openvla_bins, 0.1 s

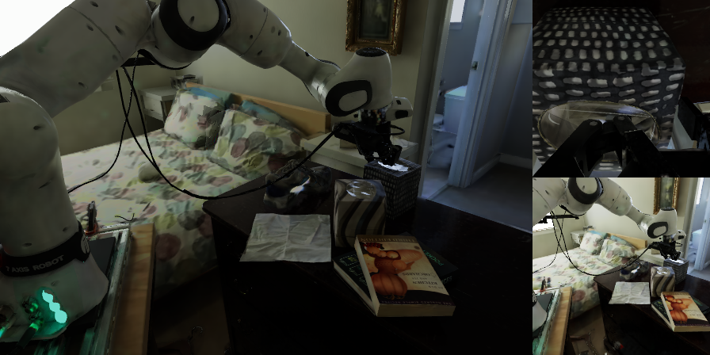R 328 -30 979, 26 75 60, -61 -35 70, 48. Camera 525, -6 -90 -44

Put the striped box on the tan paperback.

127 118 122 128 129 128 141
